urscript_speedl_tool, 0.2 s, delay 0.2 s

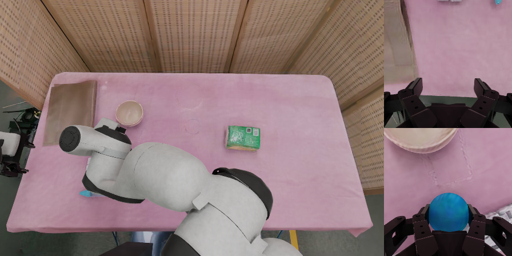R -281 837 247, 10 97 22, 92 0 -39, 52. L -579 742 175, 0 100 0, 2 0 -100, 80. Camera 877, 1 93 37, 100 -2 0

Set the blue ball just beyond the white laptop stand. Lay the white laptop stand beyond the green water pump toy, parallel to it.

speedl(in_tool([0.023, 0.002, -0.090, 0.01, 0.01, 0.01]), a=5) # right
rq_move(20) # right
speedl(in_tool([0.000, 0.000, 0.000, 0.00, 0.00, 0.00]), a=5) # left
rq_move(14) # left
